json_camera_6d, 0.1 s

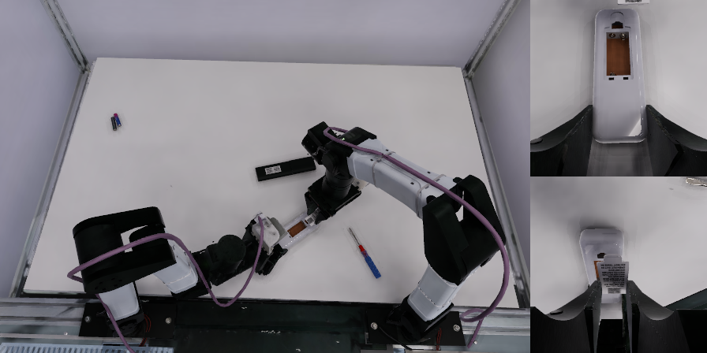R 119 86 954, -1 48 88, 60 71 -38, 24. L 30 154 974, 77 -32 56, 58 72 -37, 46. Camera 945, 0 -49 -87
{"right": {"position": [0.119, 0.086, 0.954], "rotation": [0.800, -0.523, 0.294, 0.599, 0.706, -0.377], "gripper": 0.024}, "left": {"position": [0.030, 0.154, 0.974], "rotation": [0.281, -0.608, -0.742, 0.579, 0.724, -0.375], "gripper": 0.046}}

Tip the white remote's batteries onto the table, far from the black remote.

{"right": {"position": [0.095, 0.097, 0.946], "rotation": [0.817, -0.503, 0.282, 0.577, 0.724, -0.378], "gripper": 0.012}, "left": {"position": [0.038, 0.160, 0.973], "rotation": [0.268, -0.612, -0.744, 0.558, 0.729, -0.398], "gripper": 0.031}}
